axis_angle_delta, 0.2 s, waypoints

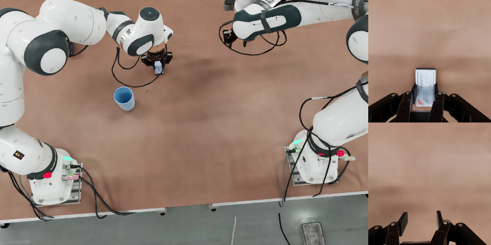R 428 -263 145, 0 0 -100, 5 -100 0, 58. L 428 82 18, 0 1 -100, 5 -100 -1, 35. Camera -277 4 1184, 34 -2 -94, -8 -100 -1

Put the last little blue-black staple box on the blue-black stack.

right position: 0.0 0.0 0.0; rotation: -0.38 -0.84 0.39 0.3; gripper: 5.8
left position: 1.0 3.6 5.0; rotation: -0.75 0.21 -0.63 0.6; gripper: 0.0
